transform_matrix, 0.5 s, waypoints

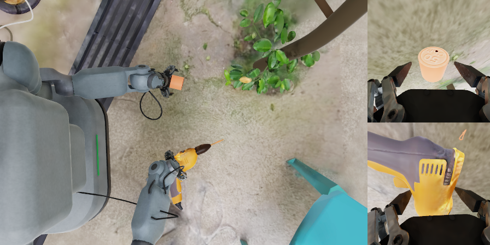R 353 -74 21, 22 5 -97, -47 88 -6, 101. L 365 309 31, 43 11 -90, 29 92 25, 101. Camera 371 22 1318, 1 7 -100, 100 -8 1
right matrix: -0.854 -0.472 0.220 0.353 -0.474 0.879 0.048 -0.074 -0.216 -0.063 -0.974 0.021; gripper: 0.101
left matrix: -0.855 0.292 0.428 0.365 0.371 0.922 0.112 0.309 -0.362 0.255 -0.897 0.031; gripper: 0.101

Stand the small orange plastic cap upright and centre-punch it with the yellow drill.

right matrix: -0.851 -0.476 0.224 0.351 -0.477 0.877 0.051 -0.075 -0.220 -0.064 -0.973 0.018; gripper: 0.047
left gripper: 0.032
